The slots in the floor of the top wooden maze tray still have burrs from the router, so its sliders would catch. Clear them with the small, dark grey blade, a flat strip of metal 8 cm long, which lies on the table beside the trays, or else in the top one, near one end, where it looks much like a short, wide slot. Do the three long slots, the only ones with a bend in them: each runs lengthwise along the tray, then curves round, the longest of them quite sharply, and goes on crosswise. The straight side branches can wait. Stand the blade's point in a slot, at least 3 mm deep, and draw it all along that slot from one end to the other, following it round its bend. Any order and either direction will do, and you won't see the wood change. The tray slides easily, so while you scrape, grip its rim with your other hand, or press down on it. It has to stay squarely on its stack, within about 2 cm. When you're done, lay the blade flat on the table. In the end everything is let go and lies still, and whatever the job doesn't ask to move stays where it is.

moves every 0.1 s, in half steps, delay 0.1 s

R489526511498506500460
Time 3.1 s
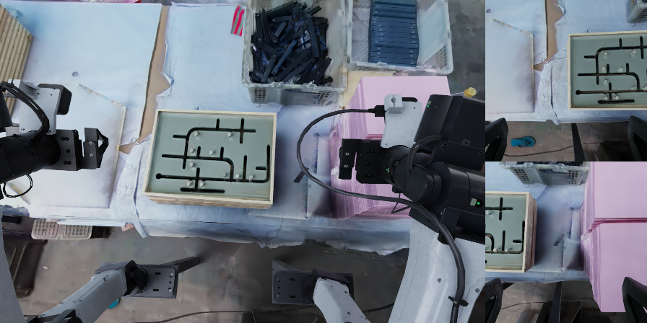C573 R559625294502587549600499497098 L424626299502587549600501494098

R479550524494512503460
R469572528490520505470
R471576527489526505489
R473580527488528503495
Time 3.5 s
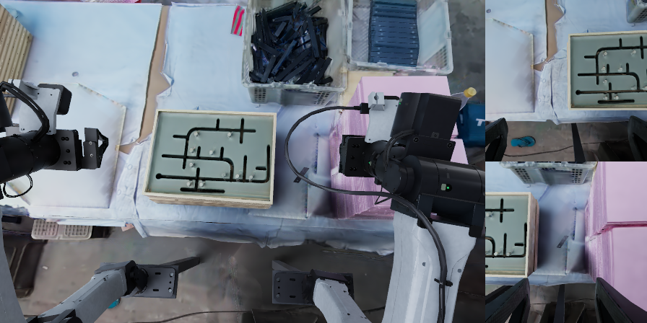C573 R554634299502588547600501494049 L424626299502587549600501494098

R475580529488530503500
R477584529488530503500
R479584528488532503500
R479582526488530503500
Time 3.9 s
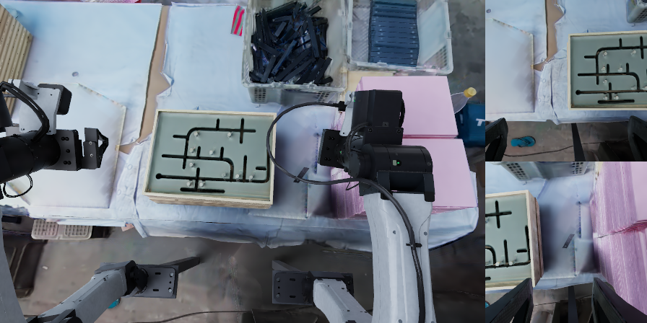C573 R549647305505590543599502483049 L424626299502587549600501494098

R486586524488530503500
R494588521488530503500
R498586516488530501500
R505588513488528501500
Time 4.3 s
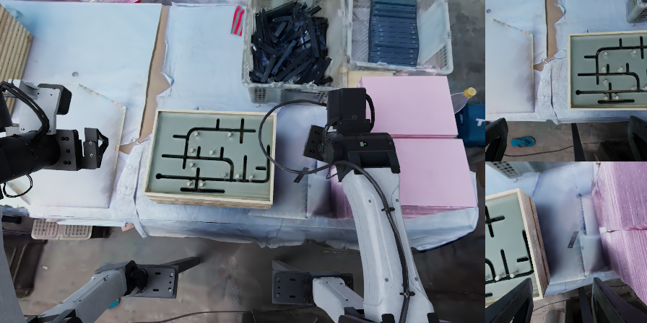C573 R547660310508593537596503471049 L424626299502587549600501494098

R511590513490526501500
R515592510488526501500
R521592508488526501500
R523592508488526501500
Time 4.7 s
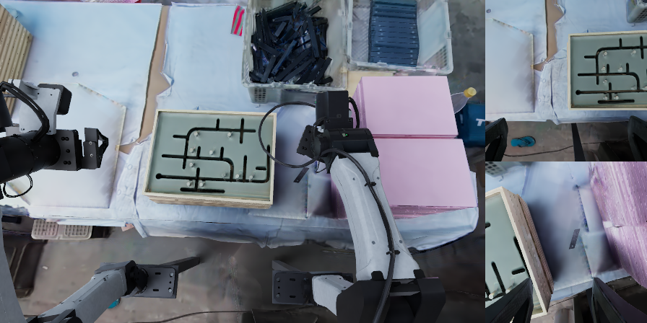C573 R547672313510594533593504462049 L424626299502587549600501494098

R527592505488526501500
R529594505488528501500
R529594505488526501500
R528594503488526501500
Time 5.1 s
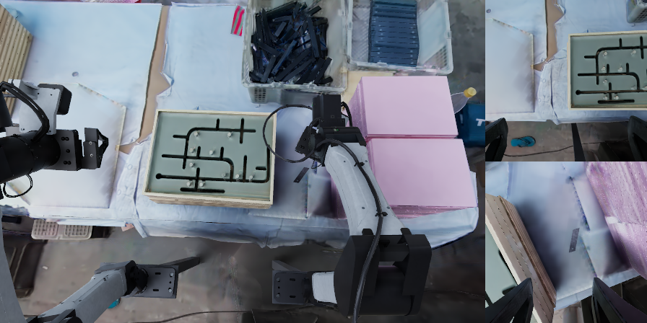C573 R550686316511596527588504453049 L424626299502587549600501494098

R526594501488524501500
R524596497488522501500
R522588496490520499500
R517590490492516499500
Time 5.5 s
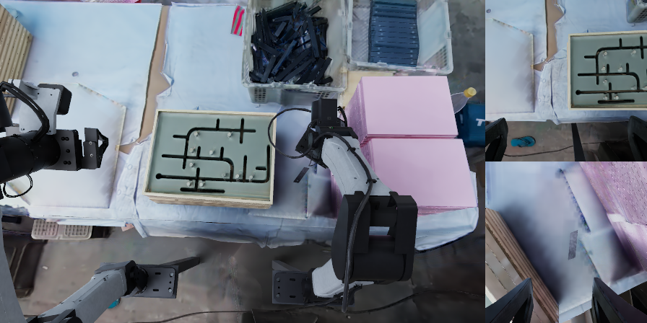C573 R553702319512597522583503444049 L424626299502587549600501494098

R515592490494514499500
R515582486492512499500
R512586483492510499500
R512588485494508499500
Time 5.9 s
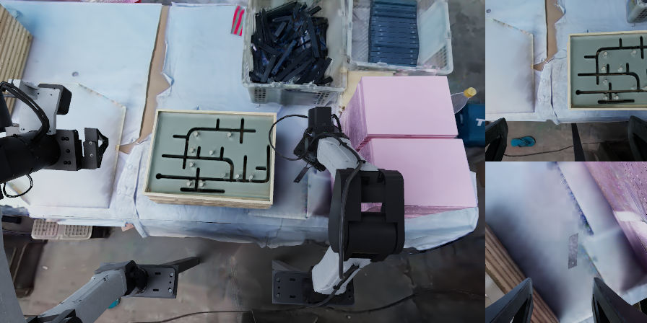C573 R553715320512597521580503441049 L424626299502587549600501494098

R510580481494506497500
R510584477492506497500
R510580481494506499500
R510578483494504497500
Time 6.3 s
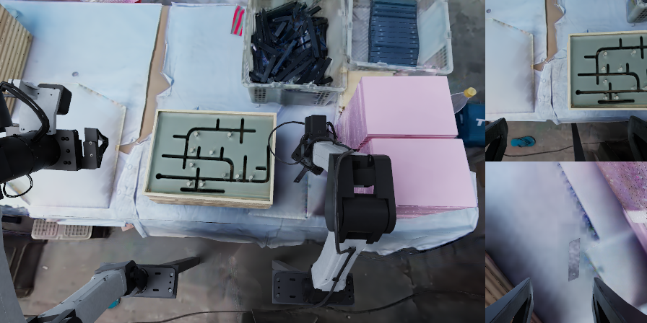C573 R554726320512597521580503440049 L424626299502587549600501494098

R510556477494504497500
R508546481494504497500
R508540485496504498500
R509542487496504498500
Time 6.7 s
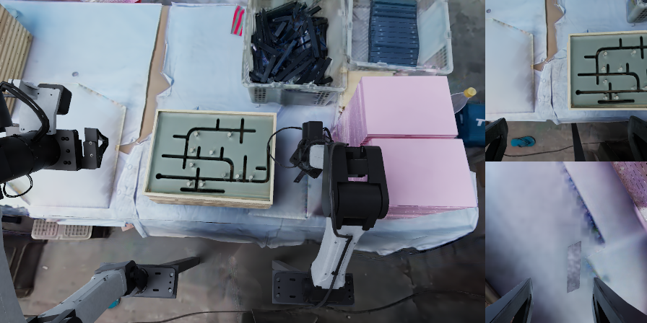C573 R554734319512597520580502440049 L424626299502587549600501494098

R509538487496504498500
R509532489498504498500
R509528489
R509528489498504498500
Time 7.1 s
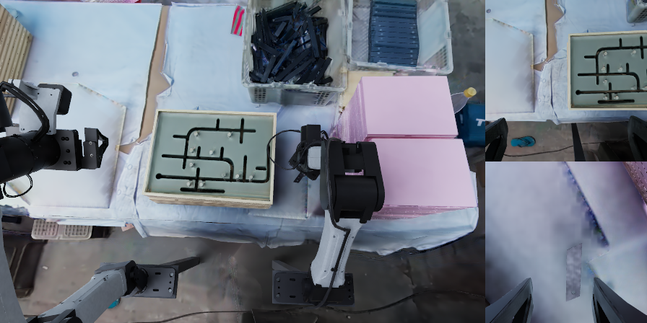C573 R554739319512597520580503440049 L424626299502587549600501494098

R509530487496504496500
R508530485496504496500
R509522489496504498500
R509514493
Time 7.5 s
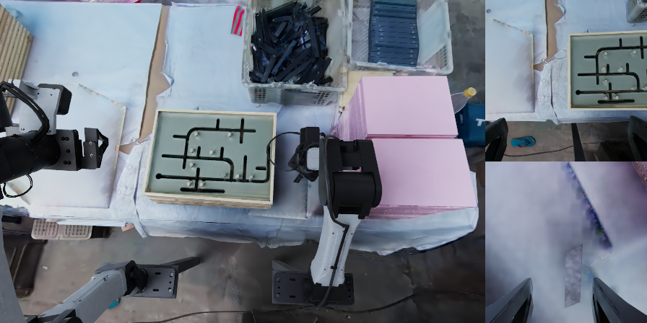C573 R554742318512597519580502440049 L424626299502587549600501494098

R509510493
R510510495
R510510495
R508508495
R508506497
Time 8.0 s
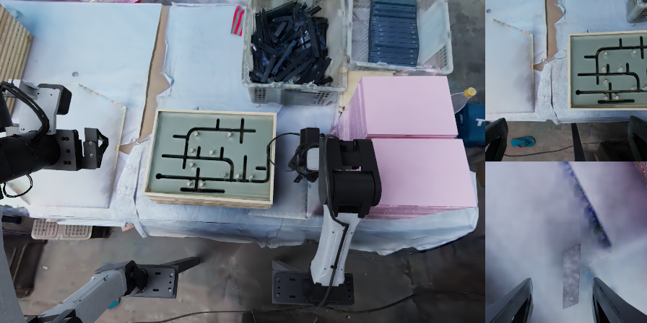C573 R554743318512598518580502440049 L424626299502587549600501494098

R504502502
R504502502
hold
R502498504
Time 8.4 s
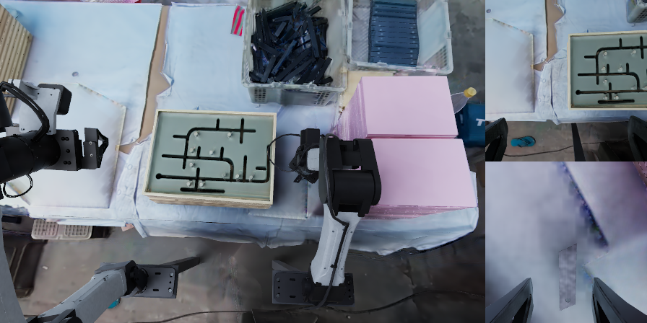C573 R554744317512598517579501439049 L424626299502587549600501494098

hold
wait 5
R500504502
R500510502
R502516498
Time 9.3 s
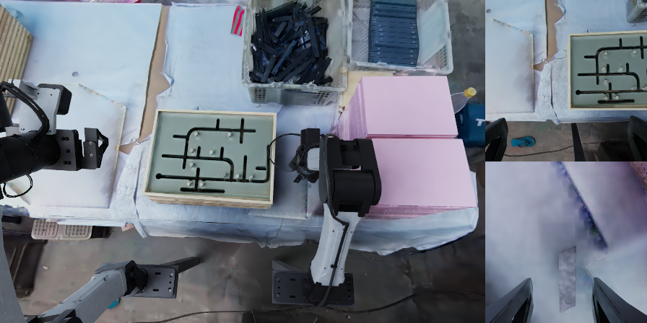C573 R555744318513597518579501439049 L424626299502587549600501494098

R501516494498502500500
R501516494
R502516496
R502518498
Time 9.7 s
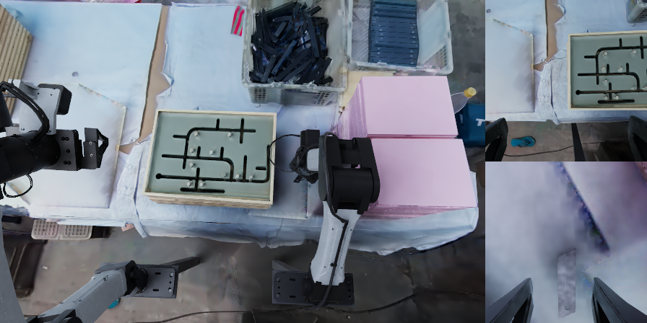C573 R555746317513598518579501438049 L424626299502587549600501494098

R502520496
R500520496
R500518496
R500518498
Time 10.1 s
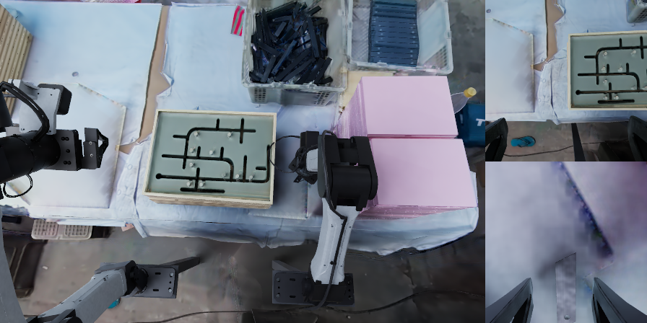C573 R555749317513598518579501438049 L424626299502587549600501494098

R500518498
R500516496
R500516496
R500518496
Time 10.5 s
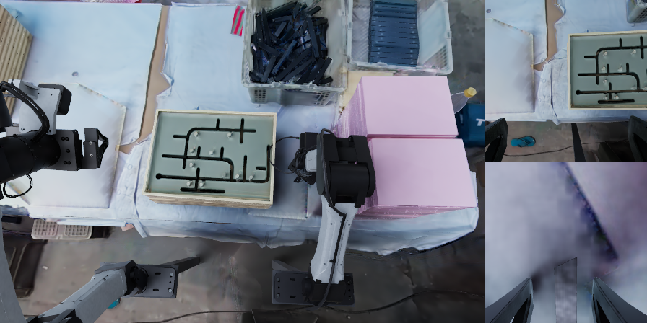C573 R555751317513598518579501438049 L424626299502587549600501494098

R500518496
R499518492
R500500500500500500500
R500500500
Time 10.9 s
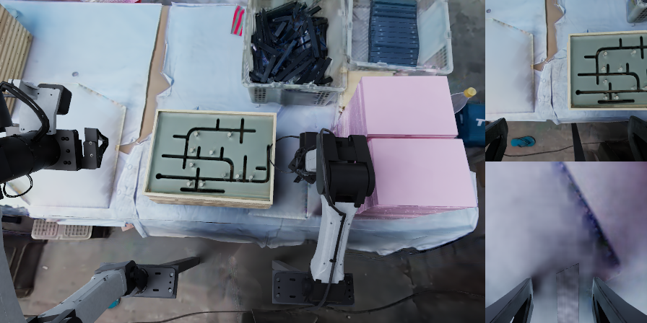C573 R556751319514597519578501438049 L424626299502587549600501494098

hold
hold
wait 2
R500504498500500500491
R500506496500500500491
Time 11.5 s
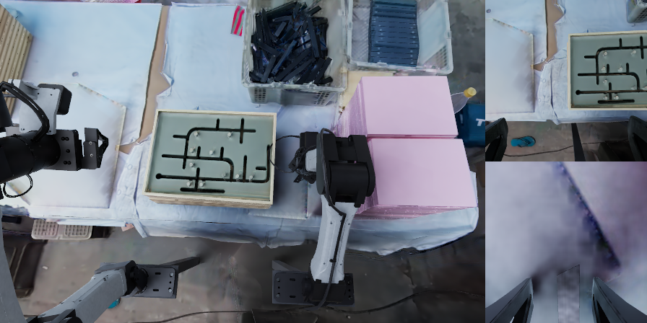C573 R556751319514597520578501438045 L424626299502587549600501494098

R500506496500500500460
R500506496498500500460
R497506494498500500481
R496506496498500502484
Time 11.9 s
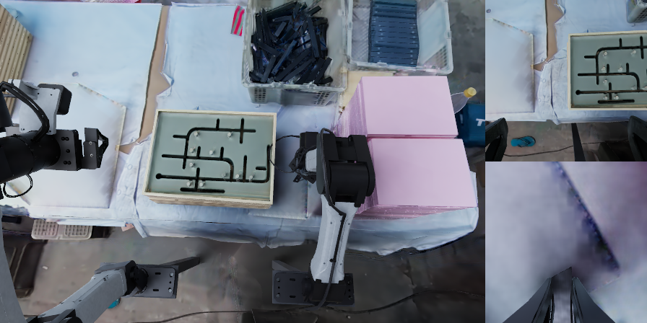C573 R556751319514597520578501438017 L424626299502587549600501494098

R496504496498500502484
R496506496498500502484
R498504496
R498504496
R496504496
R496504496
R498504496
R498504496
R498504496
R496504496
R498490496 L526516497502506500460
R498474496 L550534497506514497460
R498458496 L568544493508518497473
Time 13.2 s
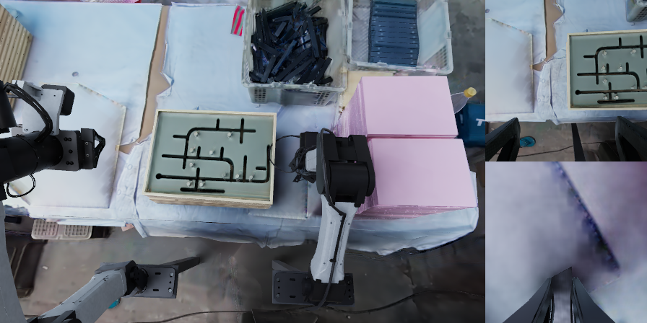C573 R556751319514597520578501438017 L427629300504587549600501491059

R496456500 L553528490506512497491
R497440508 L553526490506510495500
R497426512506500501490 L558532494510512495500
R497418510506498501490 L569542490510514495500
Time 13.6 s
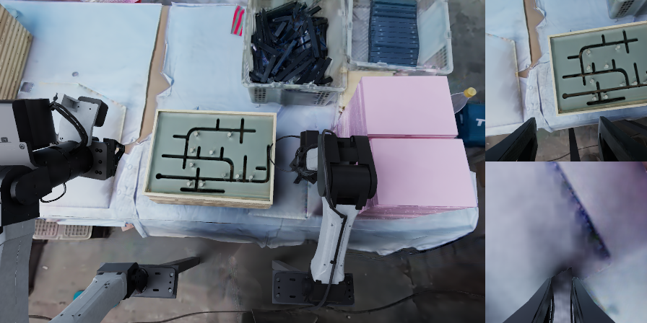C573 R556748317514598516578499438017 L436634299510585551598500482051

R497430510508498501490 L549530489506510497500
R499426506506498501490 L549530491506508497500
R498420498 L554534496508510497500
R498406502 L565544491508514497500
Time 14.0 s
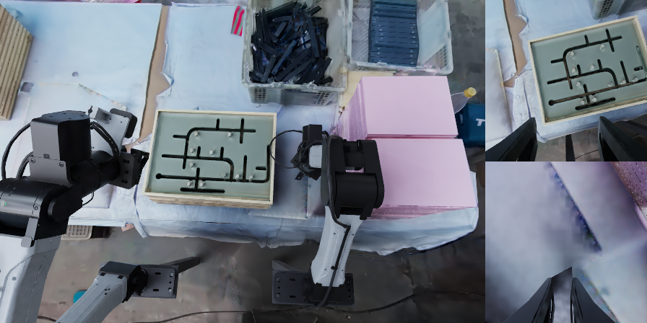C573 R556738318514598515578498438017 L448642298517583554596499471051

R497418510508500501490 L547532491506508497500
R497416508504500504490 L547532491506508497500
R496412502499500506490 L554532494508510497500
R498396514503500508490 L564542493508514495500
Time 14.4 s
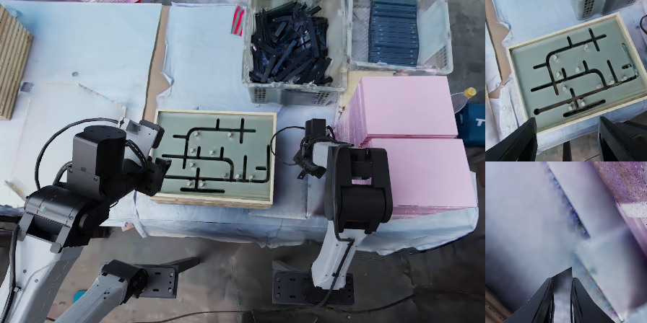C573 R556730316514598512578497438017 L456648297522581554593499463051

R498404536513500507490 L546532493504508498500
R492404537511500509490 L546532493506508497500
R484404522501498512490 L556534496508512497500
R480396518500498514490 L563546491508514497500
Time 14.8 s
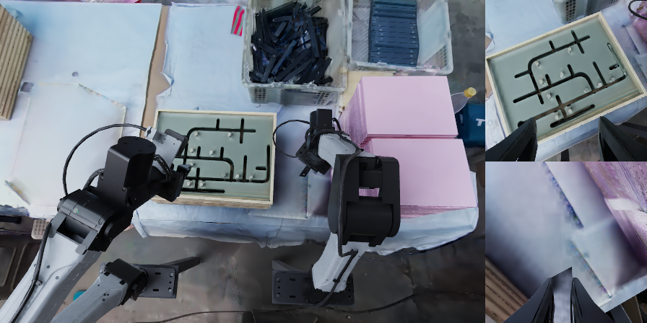C573 R556719316511599507578496437017 L466654296529578555589499455051

R485410528507500511490 L544536493504510498500
R469412528507500513490 L542540497504510500500
R453414511500500514490 L551546503506514497500
R443412510500502516490 L556552498506516499500
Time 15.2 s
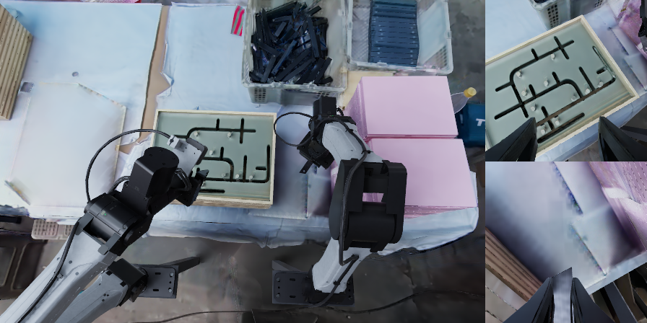C573 R553709315506600500577495437017 L476660296536575556585499447051

R427412516502500516490 L546558501504518500500
R417414511500500518490 L539552508506520499500
R410416506498502518490 L537554510506522499500
R433436509504502516490 L526538501502518502500
